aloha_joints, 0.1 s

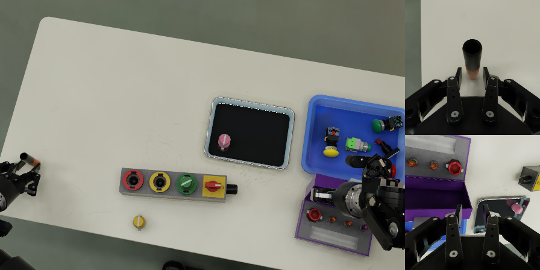R joints 120 -42 -63 97 -31 29 3, 348 -246 175, 16 28 -95, -11 96 27, 37. L joints -49 58 51 -61 -127 -39 31, 309 512 41, 70 -14 -70, -20 -98 -1, 40. Camera 135 9 1374, 25 4 -97, 18 -98 0
[-0.849, 1.007, 0.898, -1.072, -2.209, -0.685, 0.538, 0.45, 2.086, -0.738, -1.091, 1.690, -0.533, 0.506, 0.059, 0.43]

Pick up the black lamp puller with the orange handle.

[-0.779, 0.977, 0.785, -1.013, -2.163, -0.638, 0.520, 0.44, 2.006, -0.782, -1.016, 1.785, -0.650, 0.364, 0.221, 0.44]
